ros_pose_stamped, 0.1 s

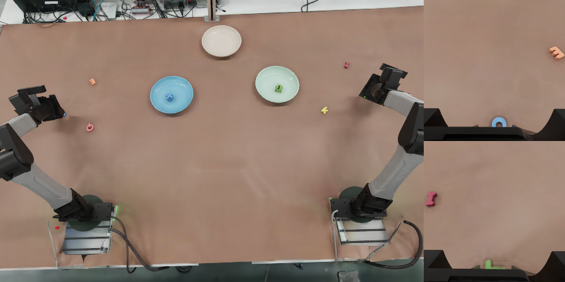R 485 -675 22, 61 -36 -70, -51 -86 0, 46. L 429 718 36, 72 13 -68, 16 -99 -1, 49. Camera -106 6 1023, 36 2 -93, -1 -100 -3
right_pose: {position: {x: 0.4848, y: -0.6752, z: 0.0217}, orientation: {x: 0.890, y: -0.245, z: 0.371, w: 0.102}}
right_gripper: {position: 0.0463}
left_pose: {position: {x: 0.4295, y: 0.7176, z: 0.0356}, orientation: {x: -0.915, y: -0.073, z: -0.395, w: 0.039}}
left_gripper: {position: 0.0490}

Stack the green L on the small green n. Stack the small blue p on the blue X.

right_pose: {position: {x: 0.4840, y: -0.6756, z: 0.0150}, orientation: {x: 0.891, y: -0.246, z: 0.368, w: 0.099}}
right_gripper: {position: 0.0470}
left_pose: {position: {x: 0.4270, y: 0.7163, z: 0.0162}, orientation: {x: -0.921, y: -0.076, z: -0.381, w: 0.033}}
left_gripper: {position: 0.0486}
